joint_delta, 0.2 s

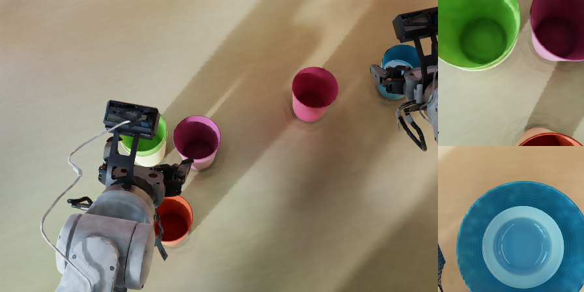R joints -64 -65 98 -70 -69 -11 42, 580 -460 79, 77 -5 -64, -6 -100 1, 102. L joints 63 -91 -58 -91 82 7 -59, 517 -11 140, 66 -33 -68, -44 -90 0, 102. Camera 179 -12 1037, 34 -10 -94, -29 -96 0

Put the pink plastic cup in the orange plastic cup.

R499501503482504503520501 L551524513441504498511501
